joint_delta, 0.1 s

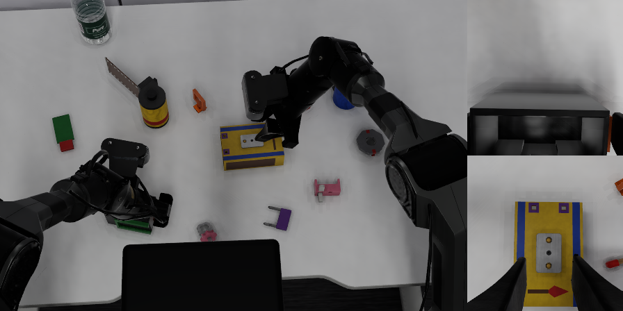R joints 21 121 -91 30 60 -89, 385 -59 90, -3 48 -87, 100 7 0, 34. L joints -29 97 -40 7 24 -22, 271 165 29, 25 -8 -97, -25 -97 1, 95. Camera -193 17 1144, 45 -2 -89, -5 -100 0

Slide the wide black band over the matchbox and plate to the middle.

R500500500500500500499 L500500500500500500498
